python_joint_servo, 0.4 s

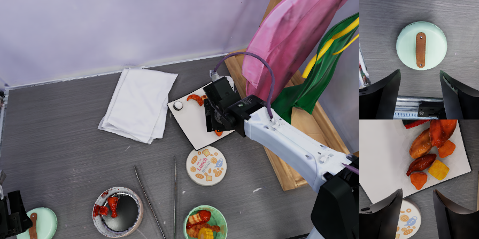R joints 18 111 85 -39 15 20, 421 -199 84, 47 -12 -87, -11 -99 7, 47. L joints 25 83 61 -52 7 22, 250 418 102, 29 1 -96, 5 -100 1, 57. Camera 147 2 769, 42 -10 -90, -22 -98 0
right.servo_j([0.322, 1.938, 1.492, -0.686, 0.264, 0.357])
right.gripper.move(0.047)
left.servo_j([0.443, 1.455, 1.066, -0.909, 0.116, 0.377])
left.gripper.move(0.057)

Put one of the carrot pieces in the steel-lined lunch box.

right.servo_j([0.316, 1.974, 1.391, -0.549, 0.261, 0.352])
right.gripper.move(0.046)
left.gripper.move(0.058)
